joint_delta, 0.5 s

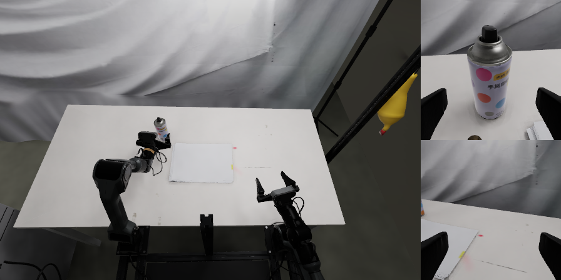R joints 12 2 1 10 7 -12, 188 -254 197, 96 24 -12, 24 -97 1, 100. L joints -9 112 -41 0 -44 0, 464 240 109, 93 -11 -34, -12 -99 -1, 100. Camera -172 -18 1039, 54 0 -84, -1 -100 -1

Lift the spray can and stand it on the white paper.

L506598341509564497496
